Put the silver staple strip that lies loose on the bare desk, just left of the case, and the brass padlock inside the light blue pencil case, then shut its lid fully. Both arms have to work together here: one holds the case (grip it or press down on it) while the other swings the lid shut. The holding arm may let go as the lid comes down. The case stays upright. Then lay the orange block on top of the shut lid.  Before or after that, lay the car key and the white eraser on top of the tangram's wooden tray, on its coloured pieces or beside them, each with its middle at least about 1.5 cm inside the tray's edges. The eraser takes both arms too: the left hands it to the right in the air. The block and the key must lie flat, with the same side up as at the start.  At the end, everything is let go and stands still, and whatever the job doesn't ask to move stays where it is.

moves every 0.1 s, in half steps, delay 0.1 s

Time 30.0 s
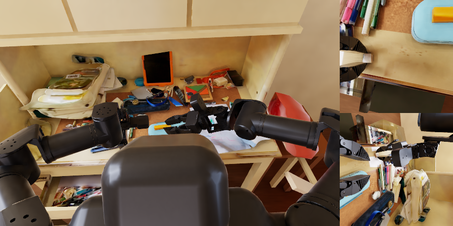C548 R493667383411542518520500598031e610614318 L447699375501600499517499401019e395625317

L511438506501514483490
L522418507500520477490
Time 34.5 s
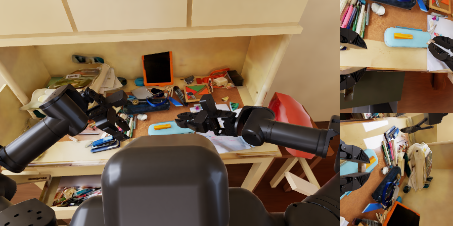C548 R512670400426541553558499582020e615616312 L449668372546588508516501401040e379624297

R584500600503556502490 L382464439500468497500
R571510610503556502490 L391468444500470497500
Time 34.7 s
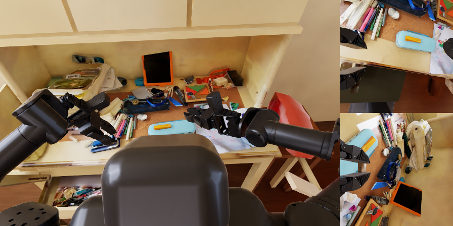C548 R521671410438540568573499568020e615617312 L437664366547587514527500404040e373619285

R565512618503556502490 L399472450501472498500
R559514619502554504490 L426480464500480500500
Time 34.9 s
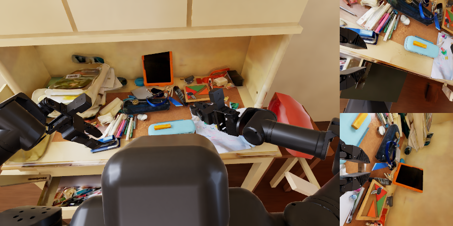C548 R528673422453539579586499551020e611619315 L427661361546586519537500407040e368610274

R561514623505554504490 L446488475499486502500
R557520617503552502490 L476500486498494499500
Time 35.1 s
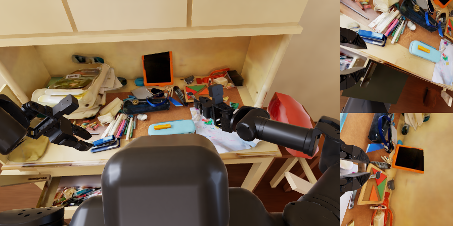C548 R534674435470537588594499533020e605623320 L422659358545586521542501409040e367602268

R555526610503550502490 L487504494
R538536581503534502490 L497506498
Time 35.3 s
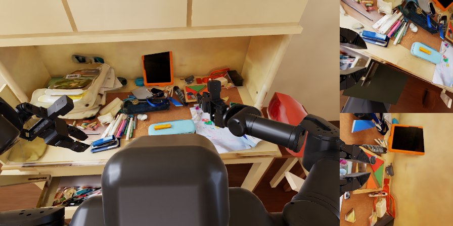C548 R539677446486536592599500515020e597626325 L421659358545587521542500409040e367599266

R523552552502518501490 L497502500
R514550527500508500490
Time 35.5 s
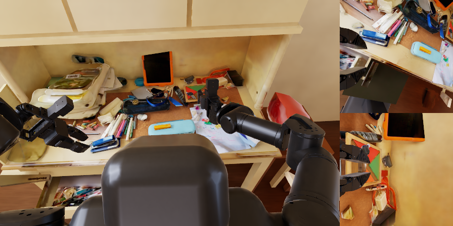C548 R541682452492536593600500509020e591630328 L421659358545587521542500409040e367599266

R506538515
R504518508
